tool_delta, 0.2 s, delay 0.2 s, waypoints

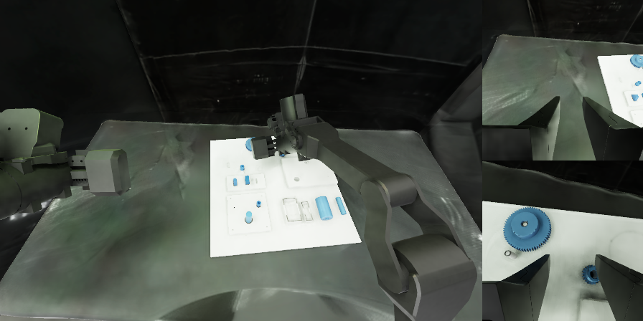R 110 497 424, -14 79 60, 98 0 22, 42. L -252 284 205, 2 66 75, 100 -2 0, 21. Camera 551, 0 81 59, 100 1 0

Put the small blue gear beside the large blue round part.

R480525484497494504502 L500499500500500500501
